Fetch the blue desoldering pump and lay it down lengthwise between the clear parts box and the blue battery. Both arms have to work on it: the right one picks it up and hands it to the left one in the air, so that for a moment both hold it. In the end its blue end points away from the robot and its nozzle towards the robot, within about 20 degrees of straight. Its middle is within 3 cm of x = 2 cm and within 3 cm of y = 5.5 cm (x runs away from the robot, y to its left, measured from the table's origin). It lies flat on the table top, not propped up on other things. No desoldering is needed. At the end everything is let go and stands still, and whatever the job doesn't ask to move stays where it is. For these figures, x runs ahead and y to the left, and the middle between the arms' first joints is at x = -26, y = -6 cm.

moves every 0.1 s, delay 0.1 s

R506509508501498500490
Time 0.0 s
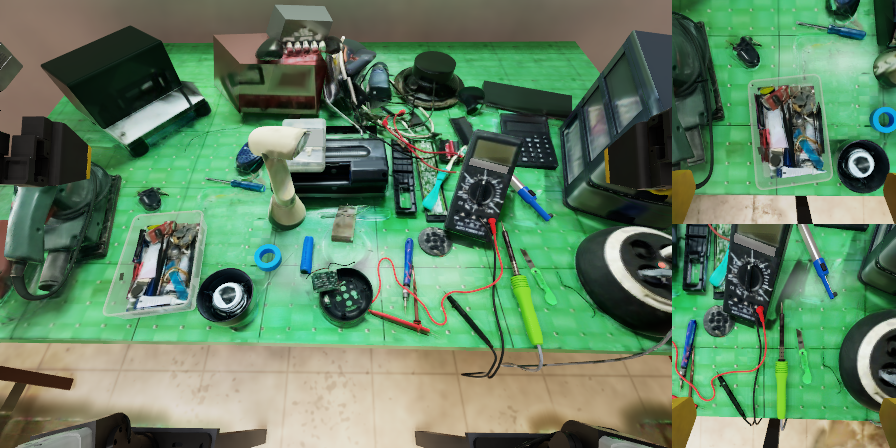C557 R584564307500588548600499502094 L416564310501587549600500499094

R511518516502496500490
R519532529504491501484
R522541537504487502489
R521549540504483503485
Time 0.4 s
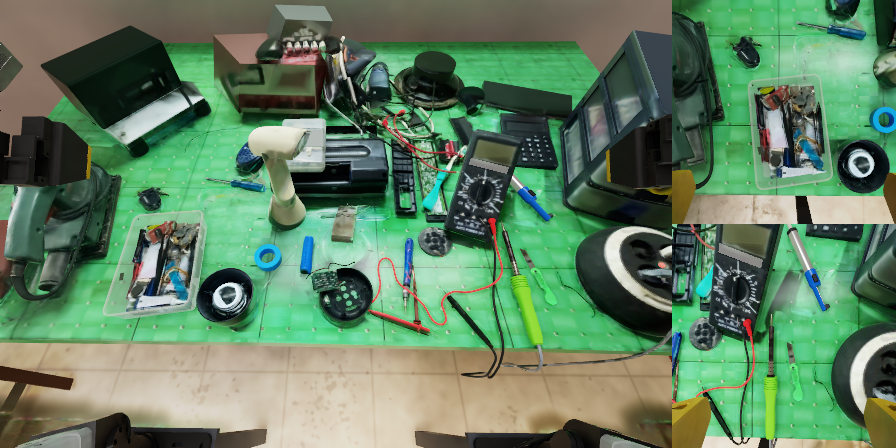C557 R590571314500586551600498503076 L416564310501587549600500499094

R518551541505481503489
R514550540507479503484
R512550540508478503489
R509552540508477504485
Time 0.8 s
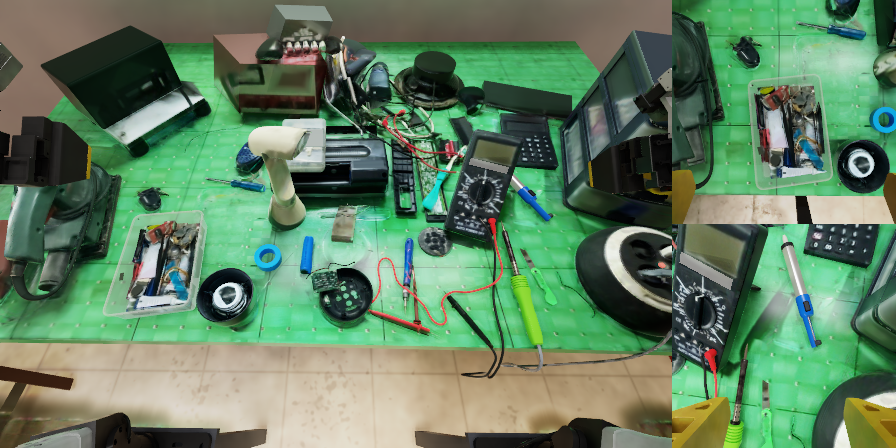C557 R599589329492583555599499517055 L416564310501587549600500499094

R506554540509476504489
R501547533507481504494
R497540527504487503500
R495526519504492502500
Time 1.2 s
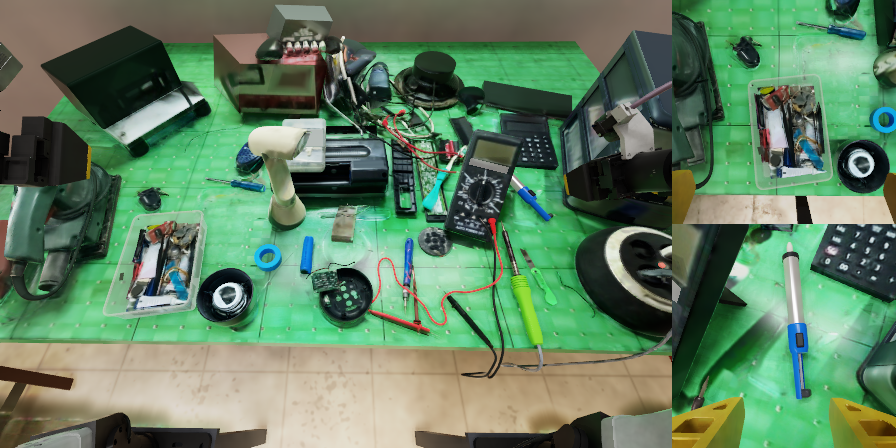C557 R604607341480580557594500534042 L416564310501587549600500499094

R495518515503495502500
R493509508502496502500
R493504506502497502500
R492501505502497502500
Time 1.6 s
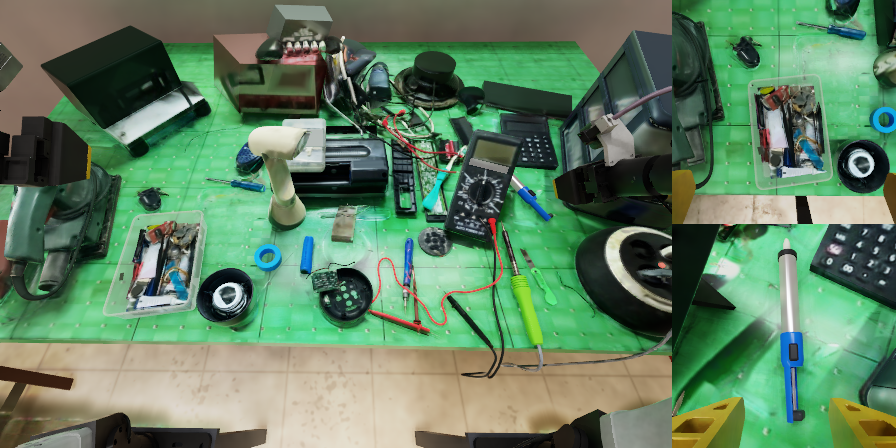C557 R605613345478579558593499536042 L416564310501587549600500499094

R492501504502497502500
R492501504501497502500
R493501503501497502500
R494500503501497502500
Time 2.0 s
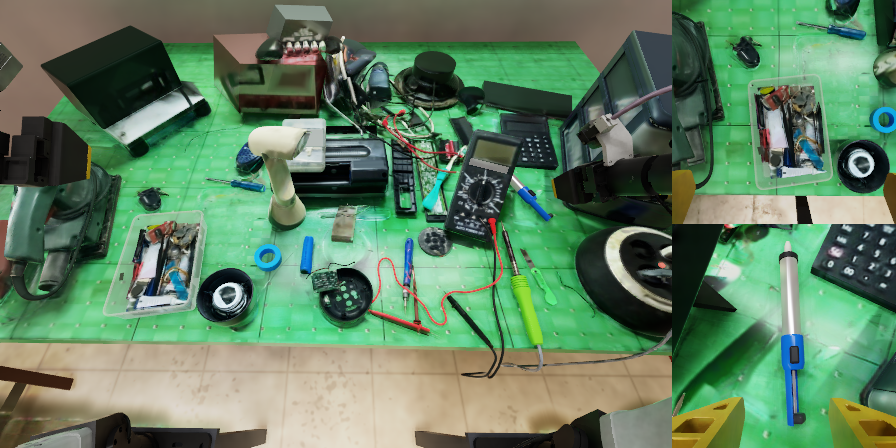C557 R604613345477578558593499537042 L416564310501587549600500499094

R497500502
R498499502
R500498502
R500498502
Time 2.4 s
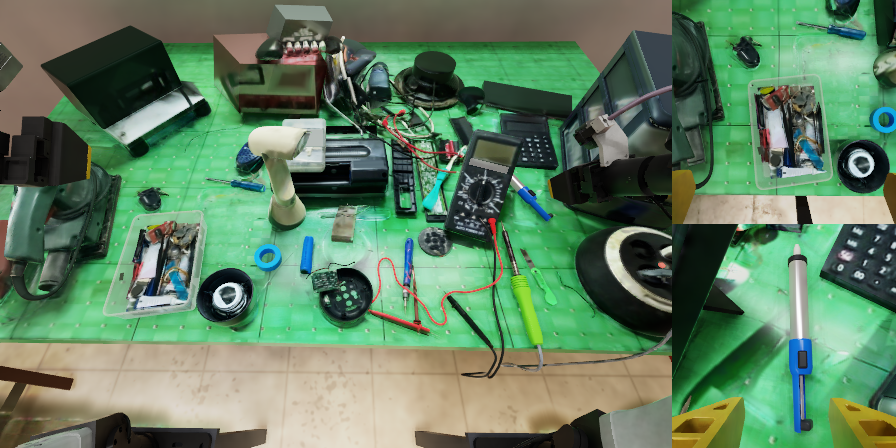C557 R603614345475578558592501539042 L416564310501587549600500499094

R501498501
R501498501
R501498501
R501498501
R501498501
R501498501
R501498501
R501498501
R501498501
R501498501
R501498501
R501498501
R501498501
R501498501
R502507506
R504516511
R503528514
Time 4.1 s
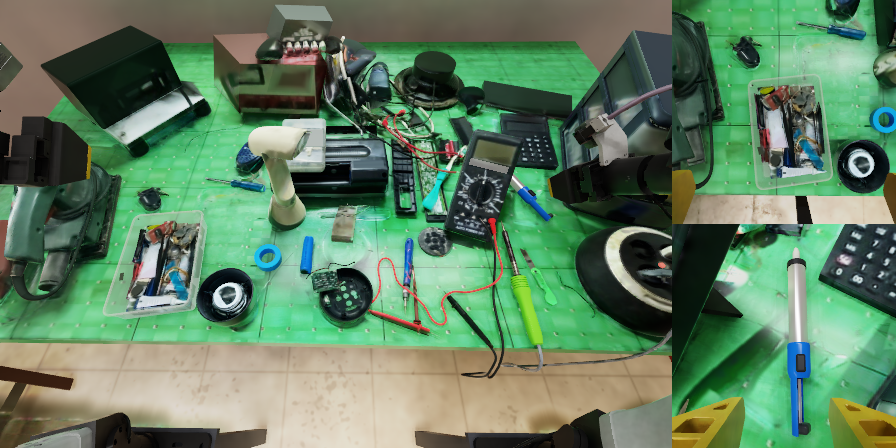C557 R603614347475577559592500540042 L416564310501587549600500499094

R500536513
R498539511
R496540509
R496540504496501502500
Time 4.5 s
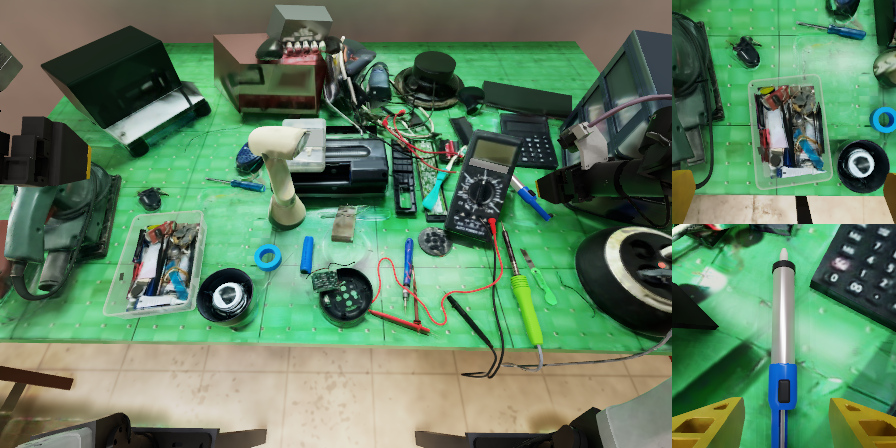C557 R604622353475575561591497541042 L416564310501587549600500499094

R494543498494502503500
R494541492492502504500
R492544488490502505500
R491545485488502505500
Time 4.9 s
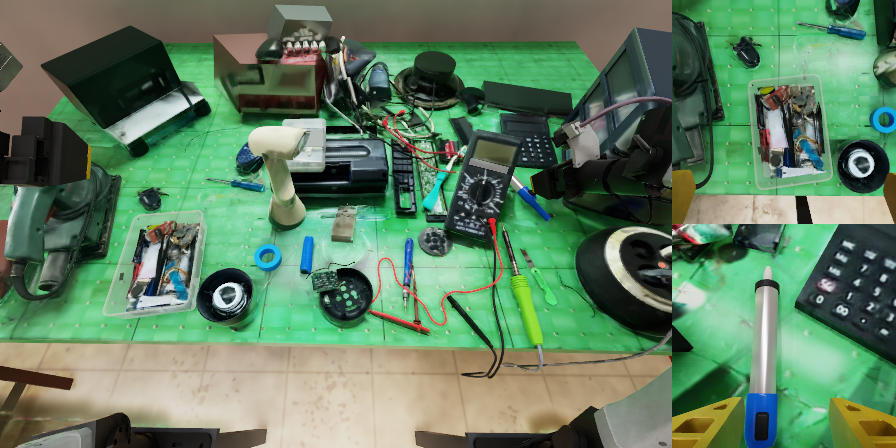C557 R605624359477572566591491541042 L416564310501587549600500499094

R490546483488502506500
R490545482487502506500
R489545481487502506500
R489545480486502506500
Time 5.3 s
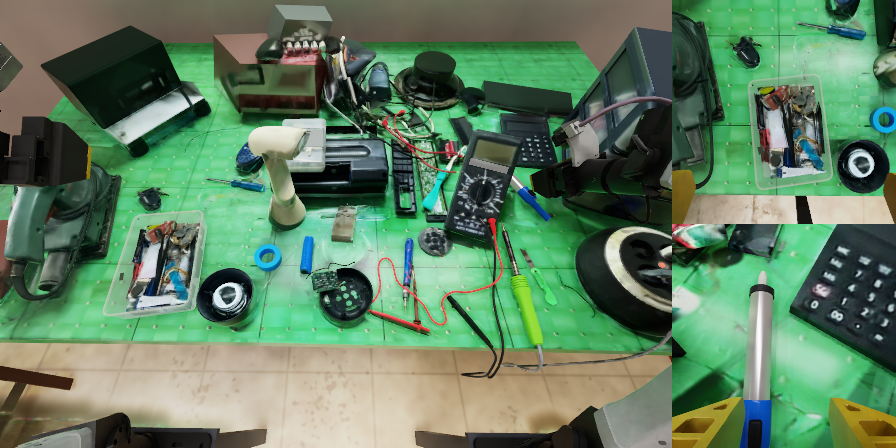C557 R605624360478571567591490541042 L416564310501587549600500499094

R489545480486502506500
R489545480486501506500
R489544481487501506500
R489542481488500506500
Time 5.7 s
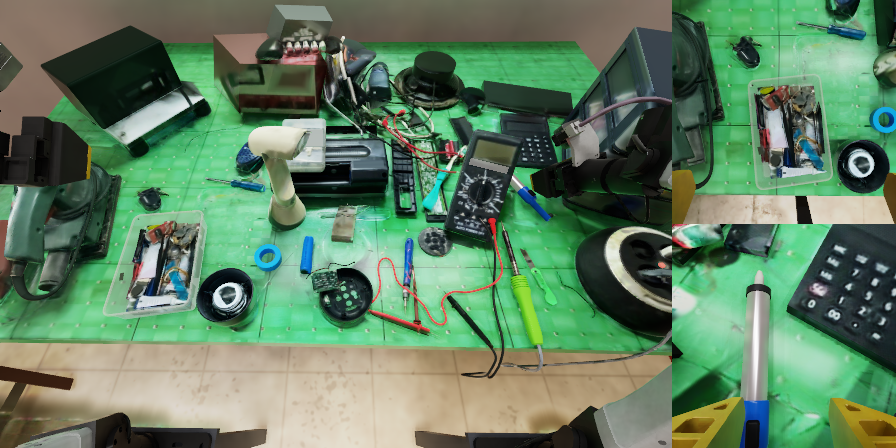C557 R606624360479571567591490540042 L416564310501587549600500499094

R489539481489500505500
R490535483490500505500
R490534483489500505500
R490533483490499505500
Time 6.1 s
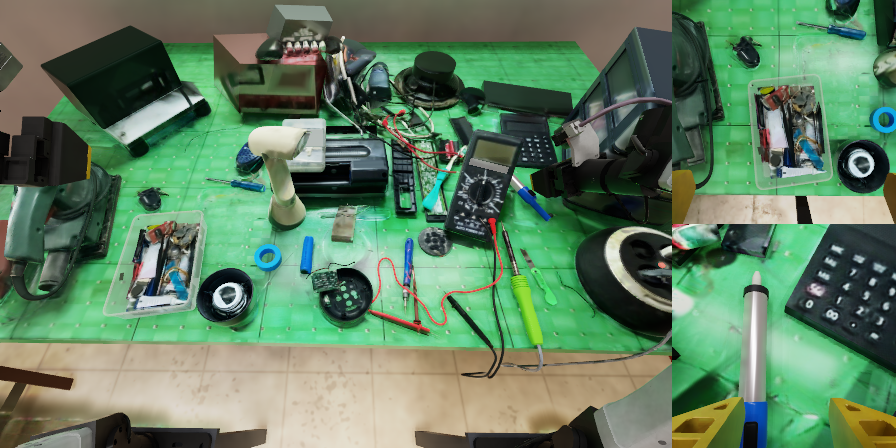C557 R606624360479571567592490539042 L416564310501587549600500499094

R490533483490499505500
R503495503
R505488507503501496500
R505489506503501496500
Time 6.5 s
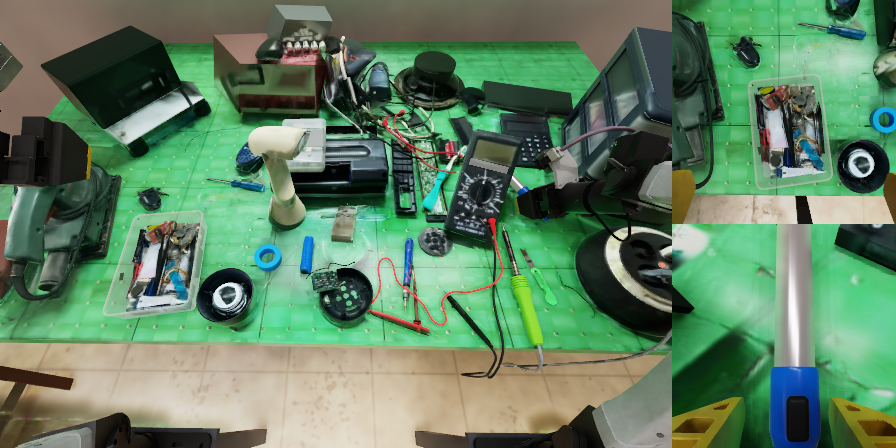C557 R601637353472577557591503541042 L416564310501587549600500499094

R506489506503501496500
R505489506503501496500
R505489506503501496500
R505489506503501496500
R505489506503501496500
R505489506503501496500
R506489505504501497460
R506489504506501497460
R500500500500500500480
R500500500500500500479
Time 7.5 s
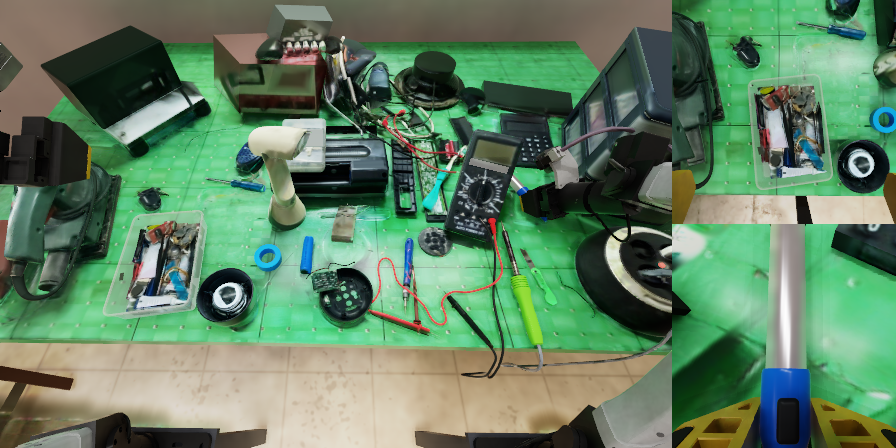C557 R602637354472576558591503541021 L416564310501587549600500499094

R501498500500500500479
R501496501
R501496500
R502495500
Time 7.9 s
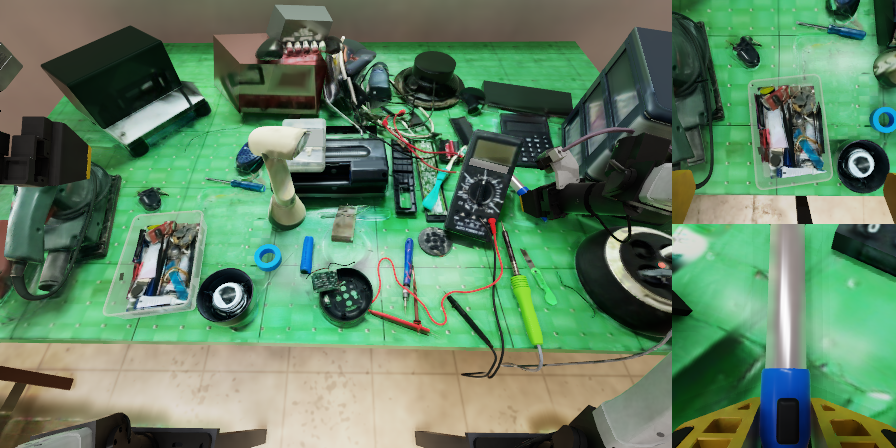C557 R602637354471576558591503541021 L416564310501587549600500499094

R502495500
R502493500
R502493500
R503492500
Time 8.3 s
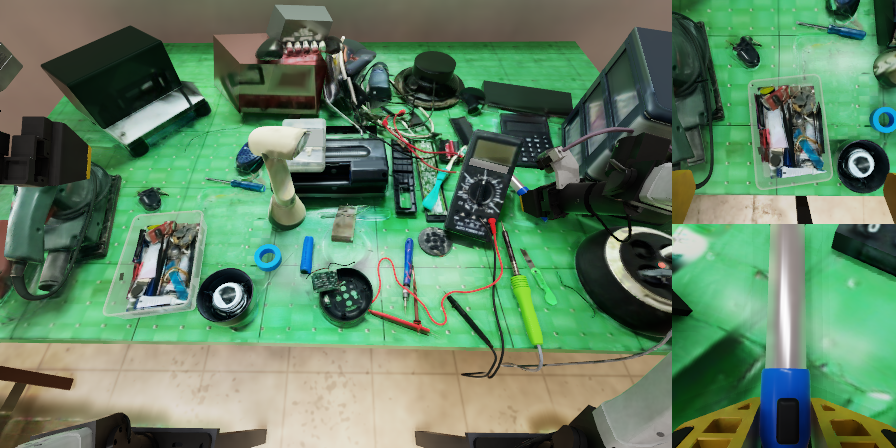C557 R602637354471576558591504541021 L416564310501587549600500499094

R503491500
R503490500
R503489500
R504488500
